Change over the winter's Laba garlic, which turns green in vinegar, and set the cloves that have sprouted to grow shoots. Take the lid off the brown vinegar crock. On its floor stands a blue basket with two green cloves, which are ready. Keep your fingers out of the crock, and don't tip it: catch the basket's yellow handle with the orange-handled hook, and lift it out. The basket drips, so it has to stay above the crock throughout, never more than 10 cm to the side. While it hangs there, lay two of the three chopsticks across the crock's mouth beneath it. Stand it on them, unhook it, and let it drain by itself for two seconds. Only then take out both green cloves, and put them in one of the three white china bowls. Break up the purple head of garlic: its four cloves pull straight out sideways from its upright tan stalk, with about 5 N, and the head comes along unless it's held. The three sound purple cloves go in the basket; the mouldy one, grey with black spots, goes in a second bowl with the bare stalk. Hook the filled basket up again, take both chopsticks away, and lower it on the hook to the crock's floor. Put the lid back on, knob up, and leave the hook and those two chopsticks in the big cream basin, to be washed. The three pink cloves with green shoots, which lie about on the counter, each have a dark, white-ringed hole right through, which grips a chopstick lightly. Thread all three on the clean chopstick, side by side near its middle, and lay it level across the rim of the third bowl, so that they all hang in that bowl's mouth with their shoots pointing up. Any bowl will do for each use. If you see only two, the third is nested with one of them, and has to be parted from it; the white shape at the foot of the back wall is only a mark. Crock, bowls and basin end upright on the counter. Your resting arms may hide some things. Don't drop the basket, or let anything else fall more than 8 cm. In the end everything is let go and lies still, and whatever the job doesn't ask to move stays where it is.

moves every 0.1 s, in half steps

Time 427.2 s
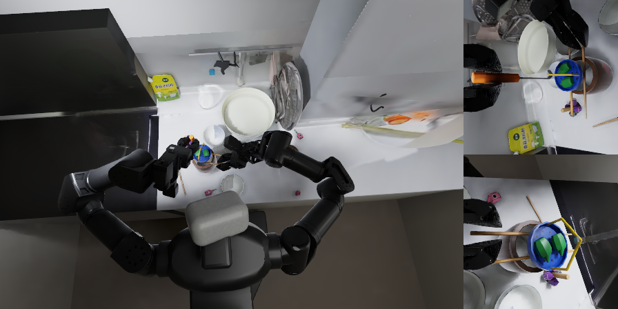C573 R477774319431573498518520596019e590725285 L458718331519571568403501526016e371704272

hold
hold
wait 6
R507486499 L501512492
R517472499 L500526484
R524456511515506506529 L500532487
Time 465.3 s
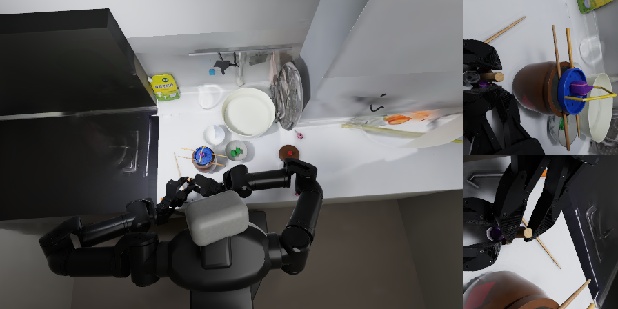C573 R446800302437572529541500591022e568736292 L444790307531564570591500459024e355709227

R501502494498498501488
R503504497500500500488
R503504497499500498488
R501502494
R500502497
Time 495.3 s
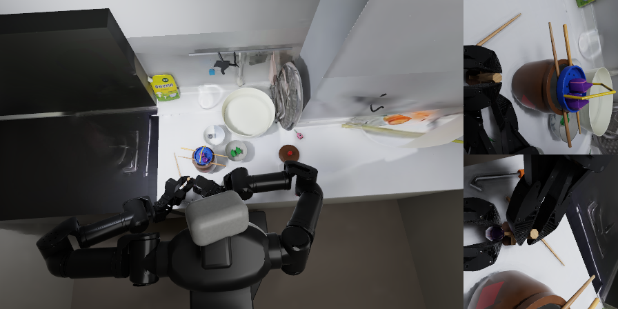C573 R447800301438572532546500589022e569738290 L444790308535564568589500454013e355708226

R500508500
R503506500
R504504499
R503502495
R504502492
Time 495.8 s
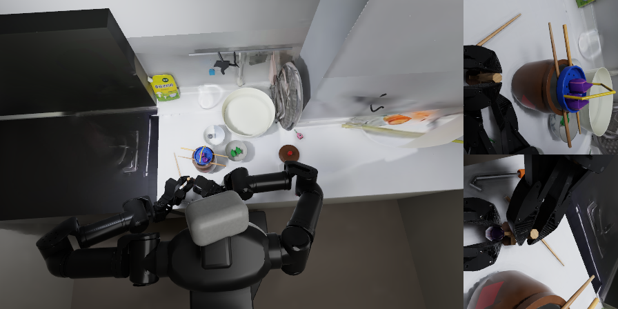C573 R447800301438572532546500589022e569738290 L444790308535564568589500454013e355708226

R507500492
R509500495
R515500493
R515498490
R513496487
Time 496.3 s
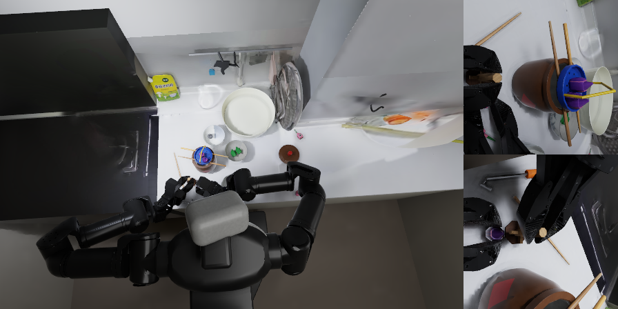C573 R451801299439573532546500589022e572737289 L444790308536564568589500454013e355708226

R512496490
R505494493
R499494498
R496494498
R496494498
R496494498
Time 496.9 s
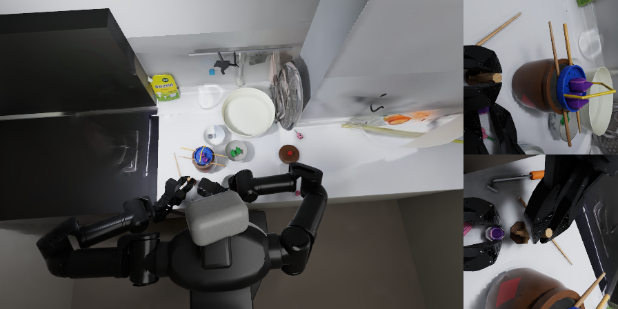C573 R453802298439573532546500589022e574737288 L444790308535564568589500454013e355707226

R496494498
R497496500
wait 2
R506476498 L498478501
R513456497 L498456501
R535424518501498502490 L482416512503508500490
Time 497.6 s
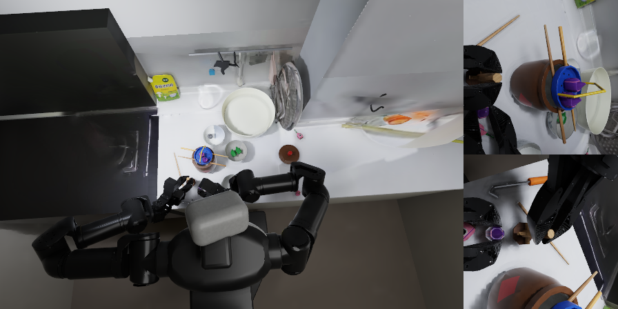C573 R455796297438573530545501589022e577734288 L444785307537565567588498453013e355700226

R555404536503496500490 L466390522503514500490
R566394552506496501490 L451378532504514505490
R566392552504494502490 L450376530504516505490
R569394557504494502490 L451376538505518503490e553352452
R568394561506496501490 L451378545507518505490e553386454
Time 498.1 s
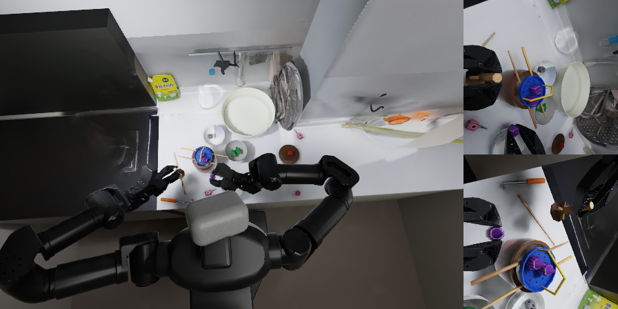C573 R472771307437573526540502592022e593714287 L435755313548565560580497440013e361665220

R561396569506494501490 L466390566505524506490
R552398576504492502490 L486398584505528503490
R507442597506490501490 L517428607506532501490
R462484606506488501490 L542460615503534500490
R444514577500488500490 L565492609502534499490
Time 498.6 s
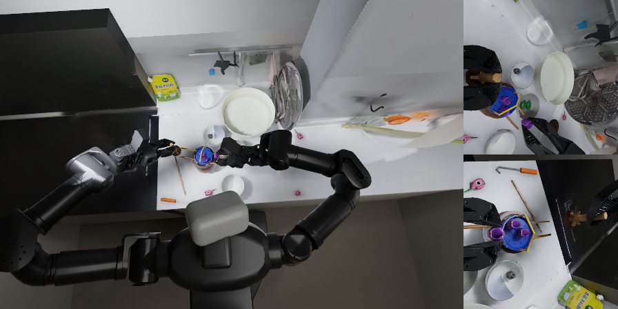C573 R474757327433572521530500596021e594704288 L437738336561564546560500420013e364661235

R449526557500492500490 L576514603502532499490
R471520528 L585546586500530500490e557504650
R493508508 L586564574498528501490e561522639
R500500500 L589578556497524500490
L587582547500520500490
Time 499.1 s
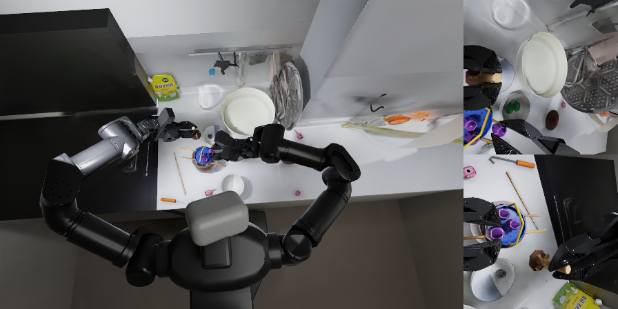C573 R469760332433572519527499596022e588706293 L458750356571564530539501408013e379664269

L589590536498520501490
L587592535498520501490
L574576528500516500490
L559562522499512498490e545560549
L533532512e522536524
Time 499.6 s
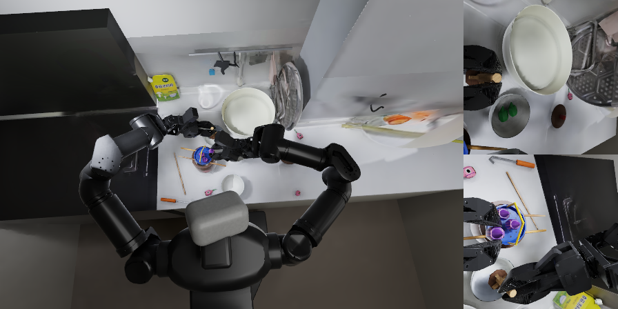C573 R469760332433572519527500596022e588706293 L476769363574564519525500403013e393677288

L514508504
L503496503
L501496502
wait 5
R491510505 L503518503
R481518508 L505538503
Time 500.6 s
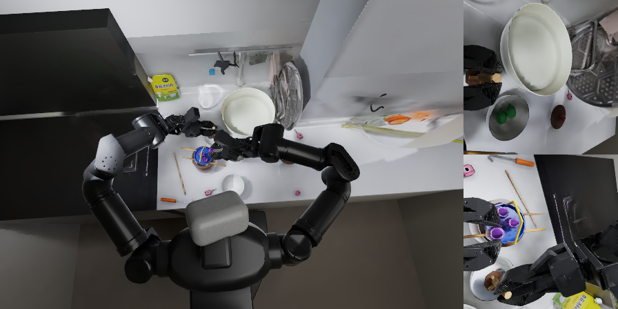C573 R468761333433572519527499596022e588706294 L477771364574564519525500403013e394680289

R477526506 L506560498
R478530505 L503566497
R486530501 L500556497
R493528498 L499546498
R499516498499498498514 L499526498500500503514
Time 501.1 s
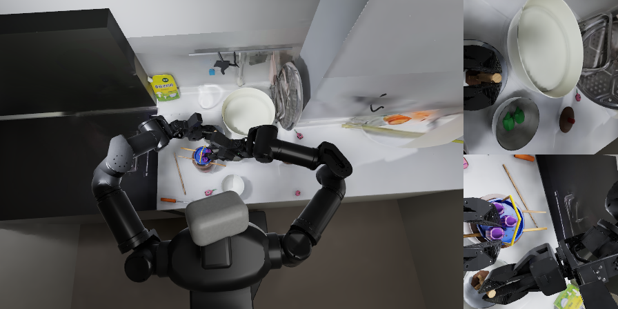C573 R465767334433572519527500596022e584709295 L478783364575564519525500403014e397687292

R500508497497498500506 L499512498500500503509
R499502498 L499504498500500500506
L499504498
L499504498
L497504497
L499502498
L497502500
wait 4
R506488498 L487482497
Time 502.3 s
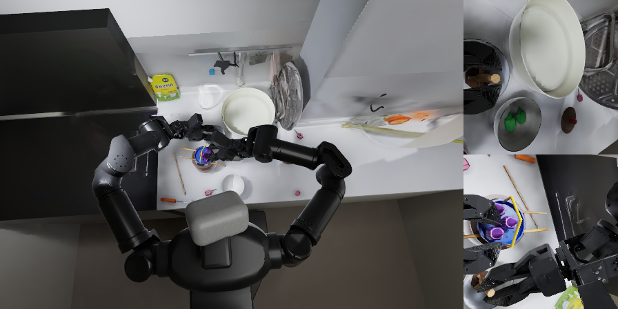C573 R465768333433572518526501596027e585709295 L477784363574564519525500403021e396687291

R513476497 L474462493
R526454494 L452436495500502500513
R535440492 L439422495500504500513
R556468480503496497539 L417424490502510499509
R574504468502490496539 L403430479503516497500
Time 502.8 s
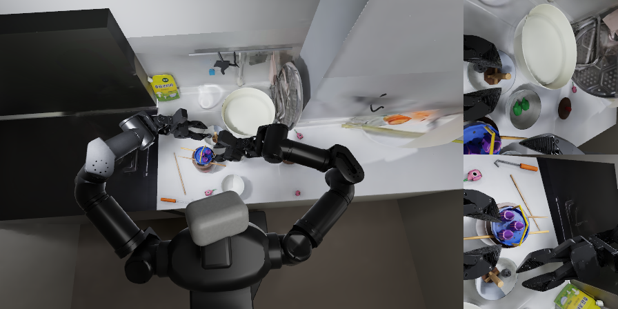C573 R474760330433573516524500597046e591704291 L462768359576564513517499402032e386679283

R571534463499488496529 L398456451503512497500
R556548467499490496512 L405472428502510499500e419496422
R530534476497494497500 L415488404499510498500e417506413
R510512490 L422486407501508494500
L427494400501508494500
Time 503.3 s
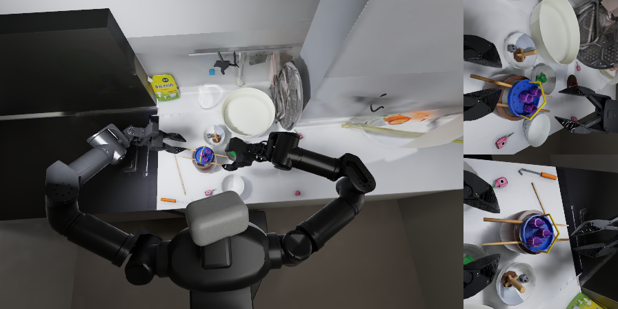C573 R484766325434574512518500598066e599705283 L439763338578563505507500400032e368679263

L425504398500506497500
L431512396500508497500
L437518397500508497500
L444536399499506496500
L451546401499506496500e475644361
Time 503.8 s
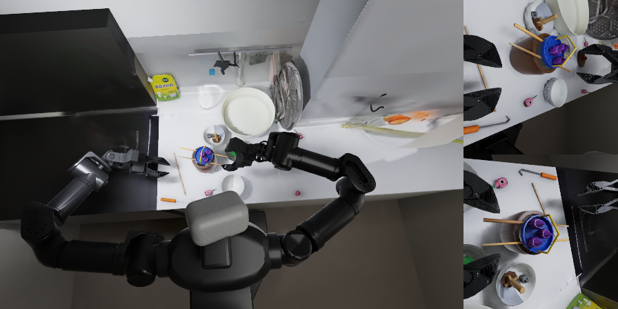C573 R484766325434574512518500598066e599705283 L420771309578563497497499400032e356692236

L459560405500506497500e499680356
L480560421505502491500
L474570421504502492500
L470580416500504497500
L475572428499504498500
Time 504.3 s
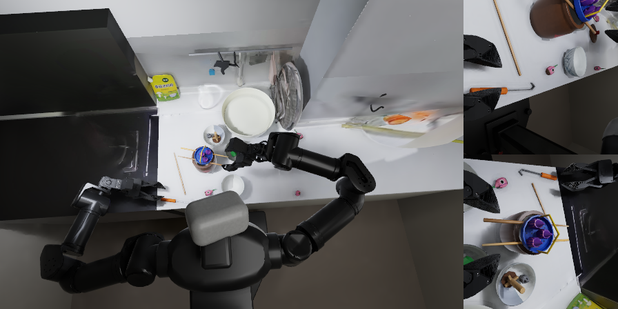C573 R484766325434574512518500598066e599705283 L413790286579561493491501400032e359719212

L481556441
L488532469
L497510490
hold
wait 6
L506510501500502500500
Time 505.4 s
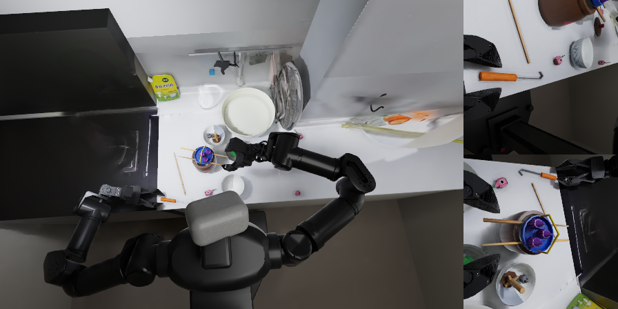C573 R484766325434574512518500598066e599705283 L411796281580560493491500400032e361722208

L511520501
L517528499500504500500
L520530496
L519526498
L517524496
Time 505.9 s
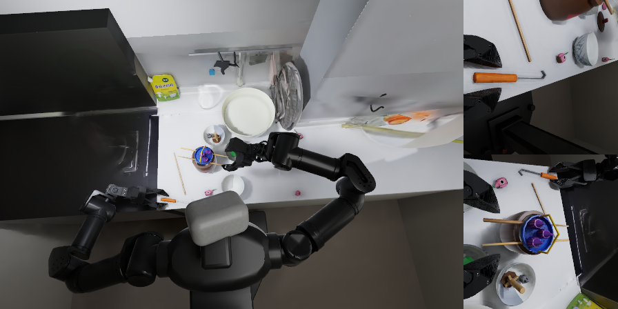C573 R484766325434574512518500598066e599705283 L415802281579560491489501401032e361725211

L510514500499500498467
L504504499497500500467
L500502500498500501477
L500502497500500500485
L500500500500500500485
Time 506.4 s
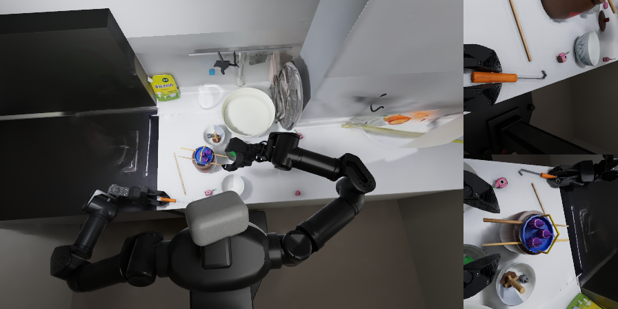C573 R484766325434574512518500598066e599705283 L416803281579560491489500401015e361725211

L500502500500500500485
L500500500
L499500498
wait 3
L501480502
L501458502501502502490
L515428521519518513490
L528408541533530522490
L537394555543538524490
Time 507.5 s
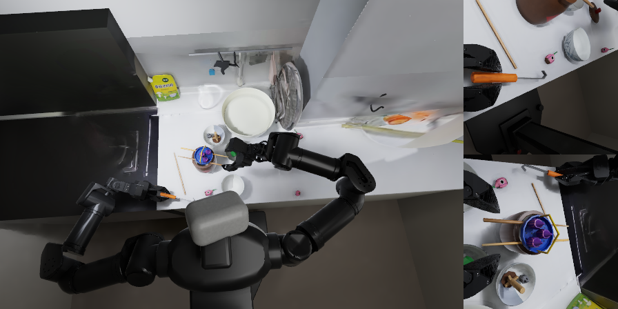C573 R484766325434574512518500598066e599705283 L420788286571570490474513404015e358717213

L538396557544540529490
L541396557545542530490
L542394558547542529490
L539398558545542530490
L538398557545542530490
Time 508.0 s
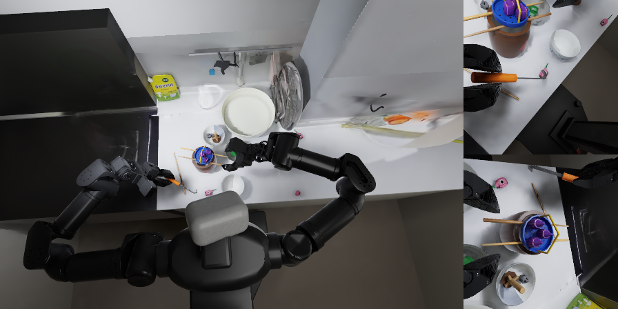C573 R484766325434574512518500598066e599705283 L429765299550587498440533427015e354703226

L538398557545542530490
L538398557545542530490
L539398558546542532490
L539398558546542532490
L541400560546542532490
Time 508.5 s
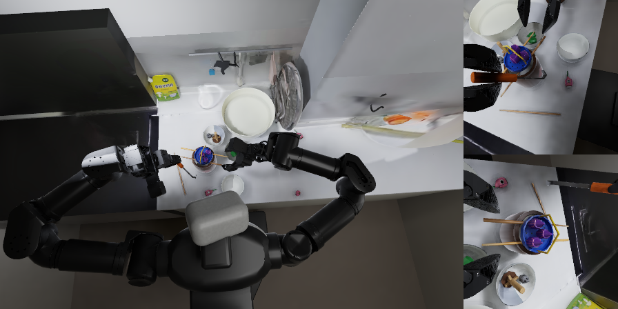C573 R484766325434574512518500598066e599705283 L440737315526593524408532476015e360672242

L542400564548542533490
L546408566551546534490
L548414569553548534490
L543450556544540529490
L535480543535532523490
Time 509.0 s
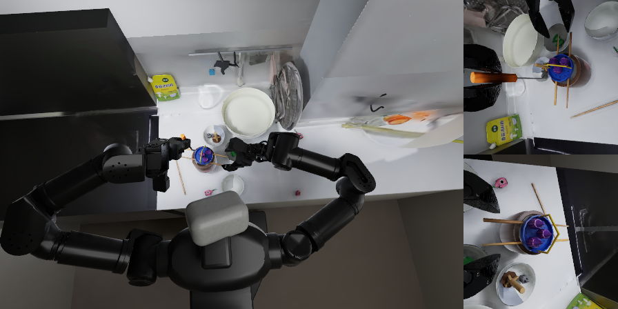C573 R484766325434574512518500598066e599705283 L450718332516582556402504522015e371655249

L519500518516516513490
L510502500503504503490
hold
hold
hold
L507498499
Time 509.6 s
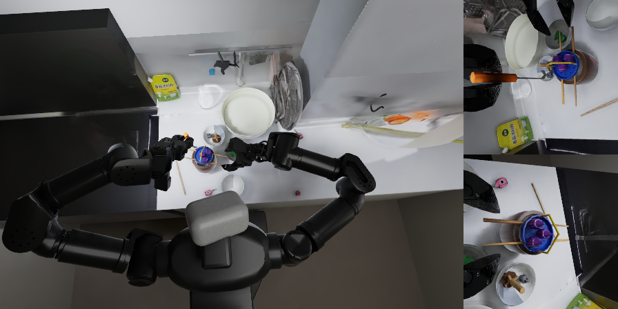C573 R484766325434574512518500598066e599705283 L452719333516580558403500526015e373654251

L514496499
L510530500
L503564500
L510568490
L518550488
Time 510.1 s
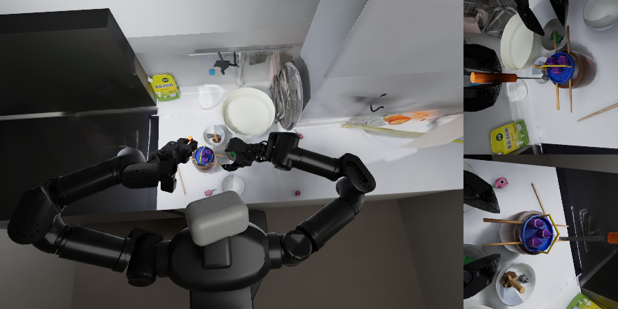C573 R484766325434574512518500598066e599705283 L455728333516579559403500526015e373655254

L525522490
L530506489
L519484495
L506472498
L497458503
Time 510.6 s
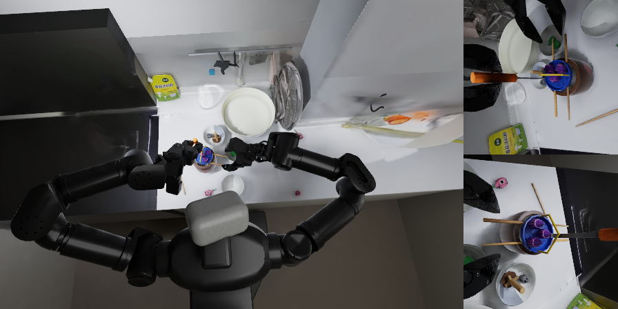C573 R484766325434574512518500598066e599705283 L459727331516580557404500526015e376653256

L494452502
L493454501
L492456499
L494472499
L498488504
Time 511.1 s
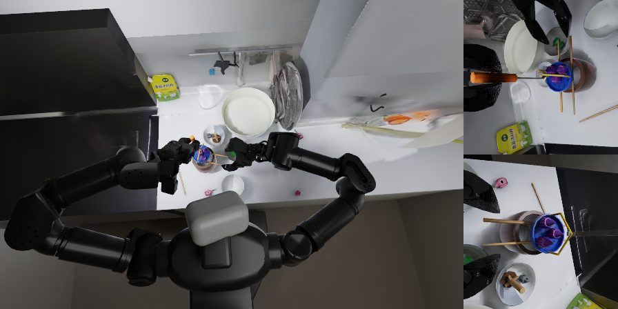C573 R484766325434574512518500598066e599705283 L458718330516580558404500526015e375651253

L500496503
hold
hold
hold
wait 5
R494510499 L502500496
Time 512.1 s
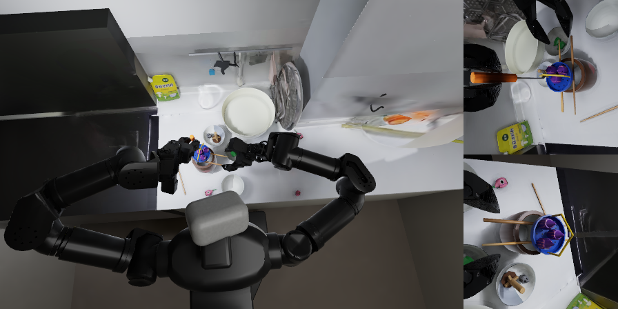C573 R484766325434574512518500598066e599705284 L458718331516580558403500526015e375651252

R490520500500502500500 L505500493
R484530500 L507500492
R483536501500502500500 L507502492
R483534501 L505502496
R486532501
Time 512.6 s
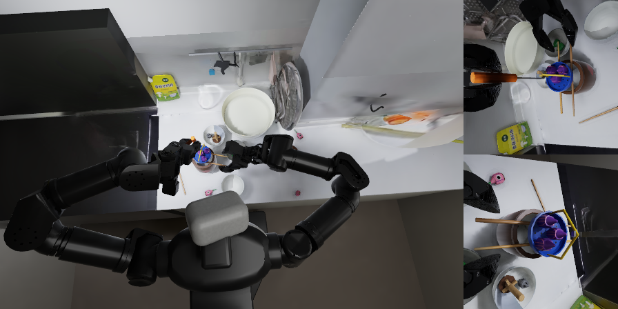C573 R479773325434574513519500598066e597708285 L459718329516580558404500526015e376651252

R493520503499502498460
R498510501499502498460
R501502502500500500460
R501502502500500500461
R501502502500500500473
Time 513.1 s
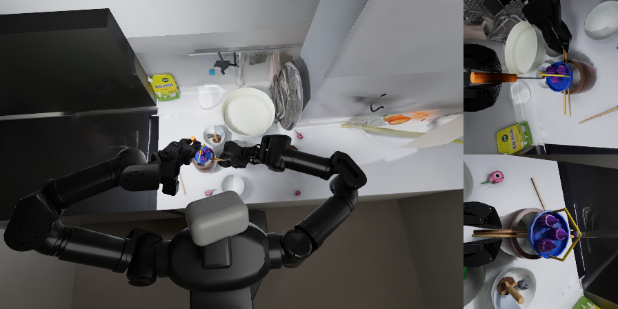C573 R479774325434574513519500598010e596709286 L459718329516580558403500526015e376651252

R501502502500502500487
R501502502500502500495
R502502499499500498495
R502502499499500498494
hold
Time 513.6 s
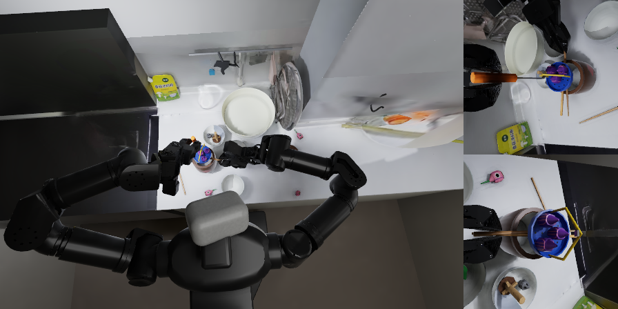C573 R479775325434574513520500598007e596709286 L459718329516580558403500526015e376651252

hold
hold
hold
hold
hold
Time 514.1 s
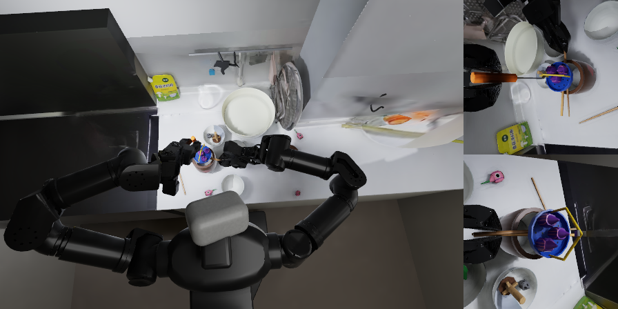C573 R479775325434574513520500598007e595709286 L459718329516580558403500526016e376651252

R501490502
R500480500
R497482503
R495486504
R496492501
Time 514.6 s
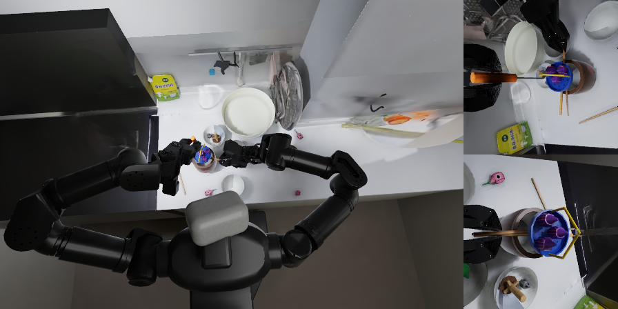C573 R479773325435575513520501598007e595708287 L459718329516580558403500526016e376651252

R496492501
R496492501
R496492501
R497494500
R497496500
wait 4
R511500517
R525500534
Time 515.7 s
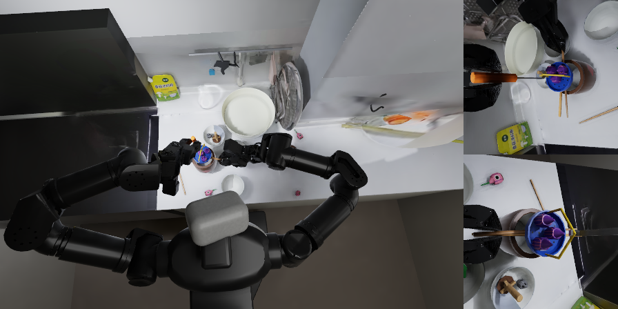C573 R480772327434574512519501598007e596708286 L459718329516580558403500526016e376651252

R544502560
R553504568
R570498570499510496494
R583492567497516493494
R596482561497524490494 L500516497
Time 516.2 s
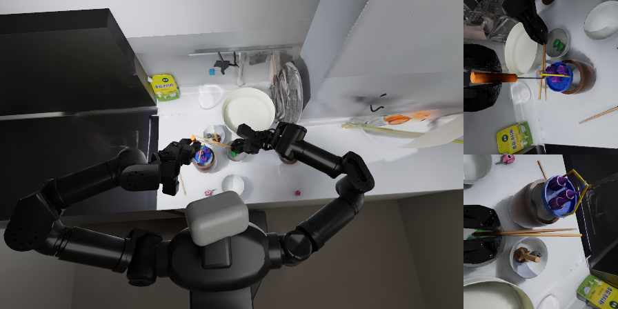C573 R496771342438577516526502597007e599704284 L459718329516580558403500526016e376651253

R605474559497530487494 L500532497
R604472562496530485494 L499540496
R603472566496530485494 L499538496
R593486576496528488494 L499526496
R585498588497526490494 L497518497
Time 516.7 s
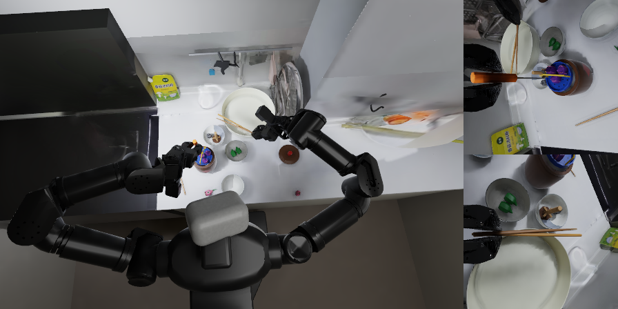C573 R521765359453584526550501587007e601699283 L459725329516580558404500526016e375653254

R561524597497518493494 L497512500
R539544599498512494494 L499514498
R526550582496510495494 L500514500
R519544565496508495494 L500514500
R514528533497504497494 L499518498
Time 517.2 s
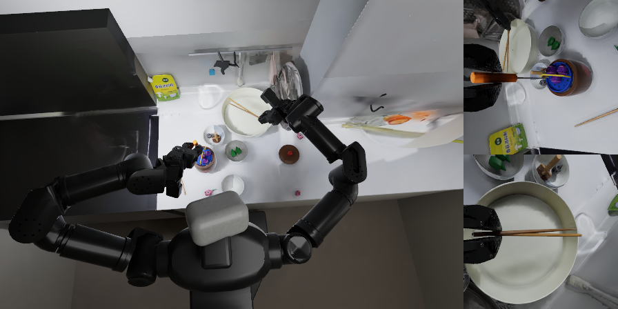C573 R529773380459586529558500582007e592700291 L459728329516579559403500526016e375654255

R508512507 L499522498
R504506499 L499516498
R504506499 L499508498
R506506501
R506506501
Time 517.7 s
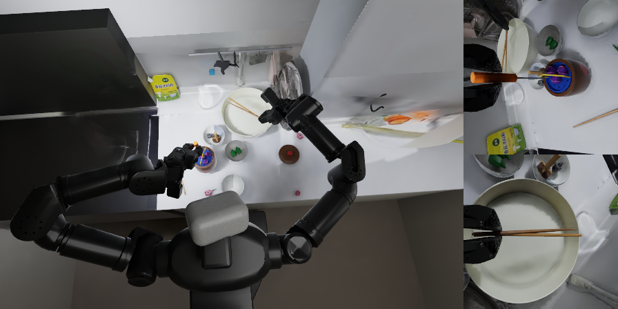C573 R529774381459586529558500582007e591700292 L459730329516580558404500526016e375654256

R503504500
hold
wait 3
R501518502 L498514501
R501532504 L498530501
R503554500 L500550497
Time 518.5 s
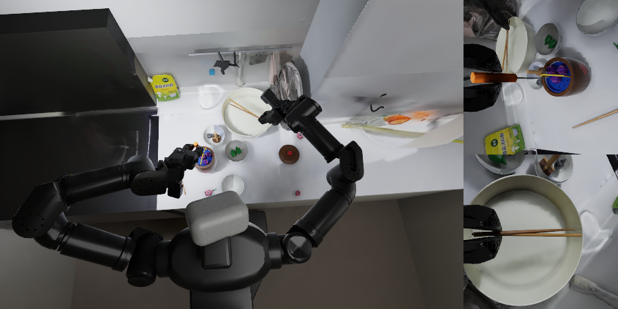C573 R529778382459586529558500582007e590702292 L459734329516579559403500526016e375656258

R502564499 L499560496
R502556496 L499566493
R502538496 L501566494
R500516500500500500514 L501564494
R501506502500500500514 L498560494
